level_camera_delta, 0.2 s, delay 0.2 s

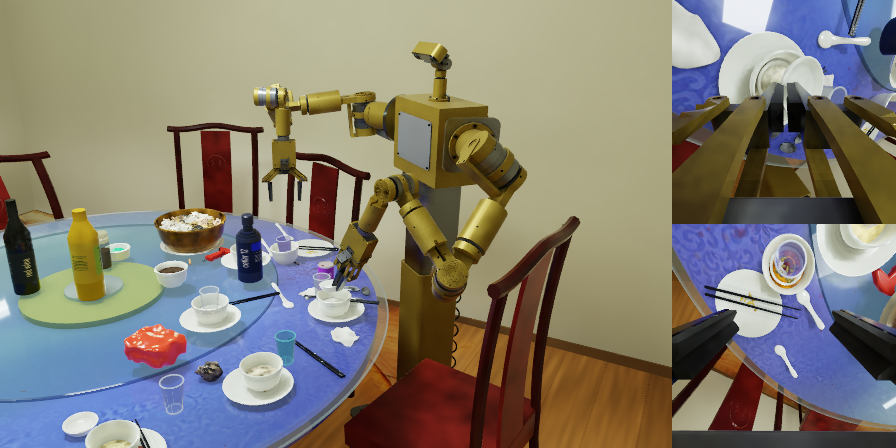R -183 666 2059, 0 100 0, -100 0 -10, 89. L 7 766 1583, -31 88 37, -56 -48 67, 3. Camera 877, 0 34 94, 100 0 0

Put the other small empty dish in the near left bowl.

R500500500500500500501 L503499503500500500498
